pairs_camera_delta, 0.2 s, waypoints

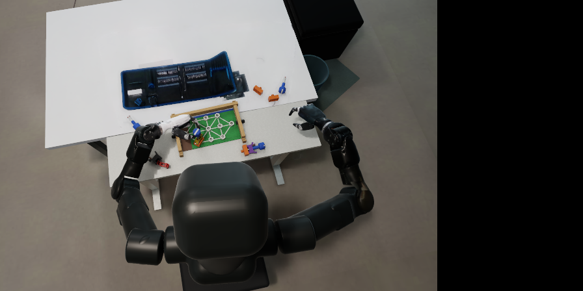R 309 -107 1085, -57 22 79, -35 -94 0, 36, tips -33 85 168, -36 142 179, -33 94 115, -52 95 113, -70 99 108. L -92 -55 1094, 78 49 40, 41 -87 26, 30, tips 3 88 165, 5 142 177, 14 99 112, 32 102 111, 50 107 111. Camera 1151, -1 -31 -95

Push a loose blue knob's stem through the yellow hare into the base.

R: position x=+0 y=+0 z=+0 grip=+6 thumb thumb_x=+0 thumb_y=+1 thumb_z=+0 index index_x=+0 index_y=+0 index_z=+0 | L: position x=+1 y=+6 z=+12 rotation rx=-0.3 ry=-0.1 rz=+0.0 grip=-30 thumb thumb_x=+0 thumb_y=+0 thumb_z=+0 index index_x=+0 index_y=+0 index_z=+0
